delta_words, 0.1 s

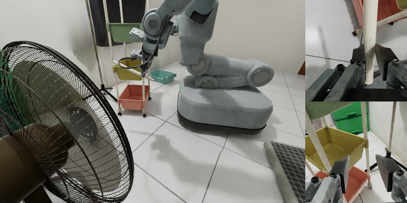R -4 100 1340, -76 35 -54, -56 7 83, 39. L -47 234 697, -20 81 55, 37 -46 81, 15. Camera 657, 0 50 87, 100 0 0

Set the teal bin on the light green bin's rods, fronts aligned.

R right 9 down 55 away 36 tipaway 2 cw 9 tipright 5 open 1 L left 14 up 60 away 26 tipaway 5 cw 3 tipleft 3 close 15
